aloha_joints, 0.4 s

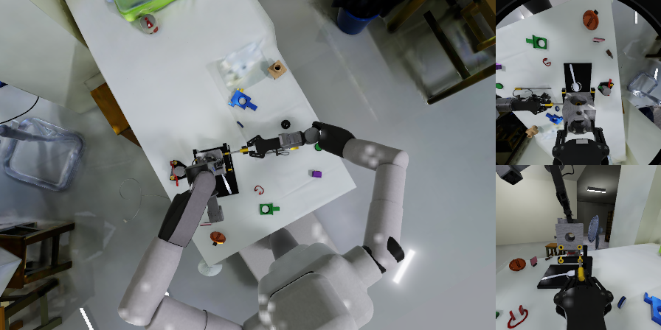R joints 54 48 -102 -68 79 -46 41, 465 -86 117, 36 93 0, 93 -36 0, 15. L joints -113 23 113 -85 13 -48 -57, 480 46 246, 23 -9 -97, 36 93 0, 56. Camera 352 -34 1318, 5 -2 -100, -55 -84 -1
[-1.971, 0.408, 1.971, -1.492, 0.224, -0.841, -0.991, 0.79, 0.934, 0.840, -1.785, -1.181, 1.372, -0.801, 0.711, 0.21]

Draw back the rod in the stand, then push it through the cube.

[-1.971, 0.408, 1.971, -1.492, 0.224, -0.841, -0.991, 0.21, 0.925, 0.869, -1.783, -1.186, 1.388, -0.816, 0.740, 0.00]
